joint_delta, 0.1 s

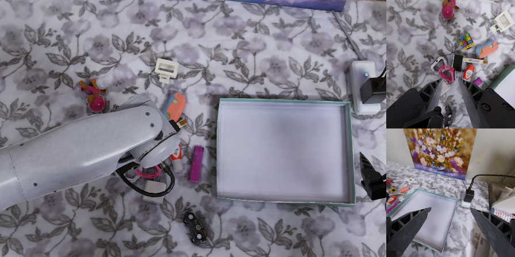R joints 13 26 -45 -132 65 15 -7, 360 -299 205, 80 22 -56, 28 -96 2, 78. L joints 20 -44 2 -109 -156 -16 80, 364 137 105, 11 8 -99, 65 -76 0, 31. Camera 97 40 1091, 32 1 -95, 3 -100 0

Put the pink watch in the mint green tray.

L492482522517488479489499
